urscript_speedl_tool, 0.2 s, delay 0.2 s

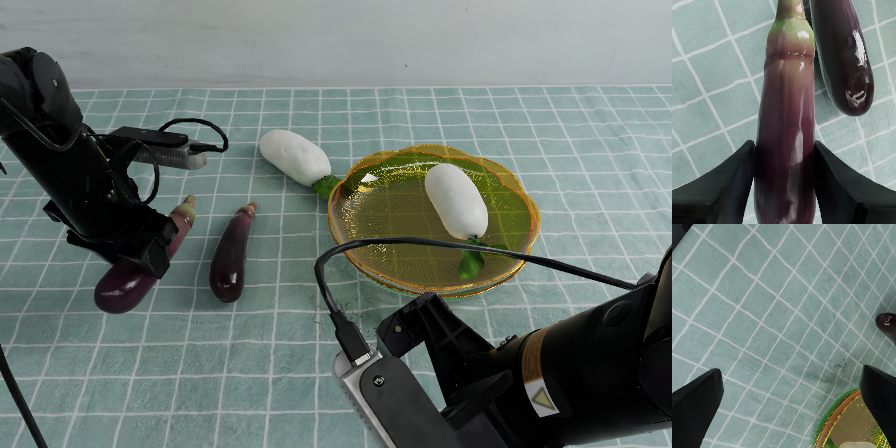R 61 377 170, -39 89 23, -55 -43 71, 101. L -210 450 388, 17 98 7, 92 -13 -36, 40. Camera 521, -1 71 70, 100 1 0

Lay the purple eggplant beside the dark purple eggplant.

speedl(in_tool([0.000, 0.000, 0.000, 0.00, 0.00, 0.00]), a=5) # right
rq_move(0) # right
speedl(in_tool([0.065, -0.002, 0.079, 0.04, 0.09, -0.47]), a=5) # left
rq_move(255) # left
